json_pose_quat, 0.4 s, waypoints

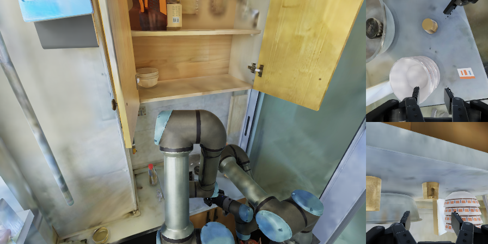R 424 13 74, 88 31 -36, -33 94 -1, 66. L 470 190 159, 37 -11 -92, -86 33 -39, 42. Camera -269 436 1055, 82 -31 -49, -35 -94 0
{"right": {"position": [0.424, 0.013, 0.074], "rotation": [0.559, -0.140, 0.812, 0.093], "gripper": 0.066}, "left": {"position": [0.470, 0.190, 0.159], "rotation": [0.124, -0.559, 0.805, -0.157], "gripper": 0.042}}

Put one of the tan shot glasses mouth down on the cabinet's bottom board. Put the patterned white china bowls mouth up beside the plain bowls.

{"right": {"position": [0.427, 0.015, 0.061], "rotation": [0.550, -0.143, 0.817, 0.098]}, "left": {"position": [0.471, 0.188, 0.146], "rotation": [0.108, -0.567, 0.802, -0.156]}}
